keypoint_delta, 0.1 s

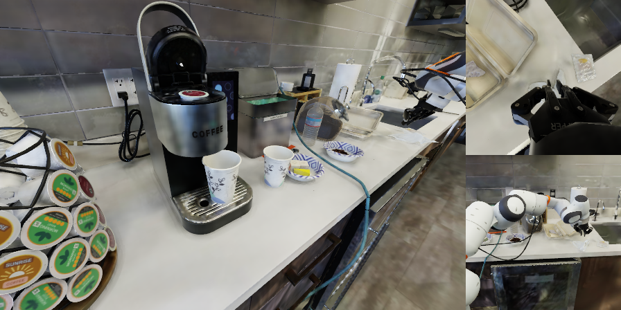R 898 299 904, 1 88 47, 100 -3 3, 22. Camera 379, 2 50 87, 100 -3 0

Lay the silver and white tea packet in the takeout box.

R539491495458483522526485525
